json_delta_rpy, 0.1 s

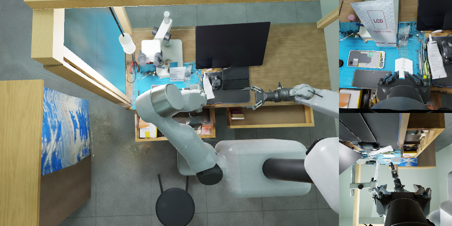R 308 -41 184, 0 99 -17, -100 0 0, 89. L 357 232 62, 29 3 -96, 3 -100 -2, 18. Camera 144 357 1164, 10 0 -100, -3 -100 0

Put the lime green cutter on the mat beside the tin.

{"left": {"position": {"x": -0.9, "y": -15.2, "z": 0.1}, "rotation": {"roll": -0.9, "pitch": -0.6, "yaw": 0.1}}}
